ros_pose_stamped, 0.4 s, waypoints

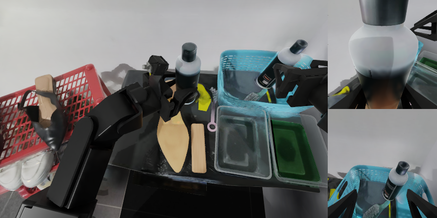R 588 -163 183, 93 17 -34, 18 -98 2, 75. L 540 71 159, 65 -73 -22, -75 -66 1, 47. Camera 310 66 480, 44 13 -89, 14 -99 -8
right_pose: {position: {x: 0.5882, y: -0.1627, z: 0.1833}, orientation: {x: -0.815, y: -0.080, z: -0.573, w: 0.046}}
right_gripper: {position: 0.0754}
left_pose: {position: {x: 0.5398, y: 0.0710, z: 0.1589}, orientation: {x: 0.714, y: -0.317, z: 0.567, w: 0.261}}
left_gripper: {position: 0.0465}

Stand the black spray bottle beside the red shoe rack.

right_pose: {position: {x: 0.6021, y: -0.1854, z: 0.1434}, orientation: {x: -0.828, y: -0.033, z: -0.559, w: 0.018}}
right_gripper: {position: 0.0802}
left_pose: {position: {x: 0.5307, y: 0.1263, z: 0.1607}, orientation: {x: 0.730, y: -0.271, z: 0.587, w: 0.221}}
left_gripper: {position: 0.0304}
